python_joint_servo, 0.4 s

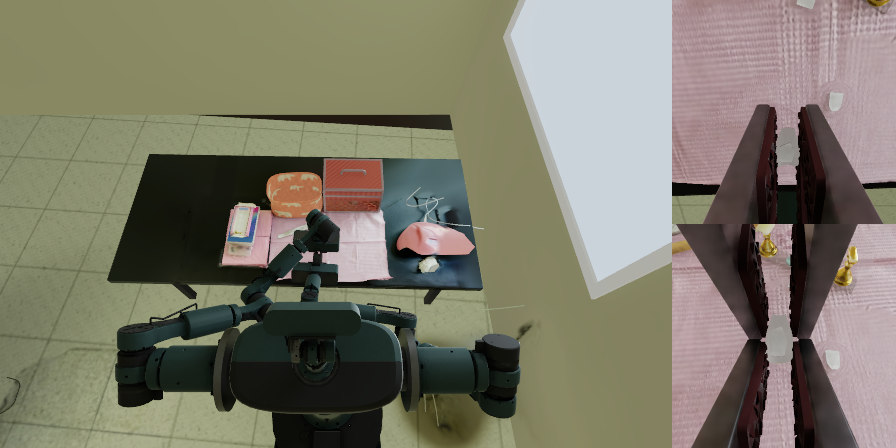R joints 126 -118 7 58 -13 -88 -93, 421 28 54, 71 -5 -71, -6 -100 1, 9. L joints -120 -133 119 -54 16 102 -42, 446 27 60, 0 -2 -100, -5 -100 2, 9. Camera -102 -40 1308, 48 0 -88, 1 -100 0
right.servo_j([2.198, -2.053, 0.125, 1.021, -0.218, -1.532, -1.625])
right.gripper.move(0.009)
left.servo_j([-2.090, -2.323, 2.076, -0.947, 0.277, 1.774, -0.727])
left.gripper.move(0.009)

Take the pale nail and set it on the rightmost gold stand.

right.servo_j([2.198, -2.053, 0.124, 1.021, -0.219, -1.532, -1.623])
right.gripper.move(0.004)
left.gripper.move(0.021)
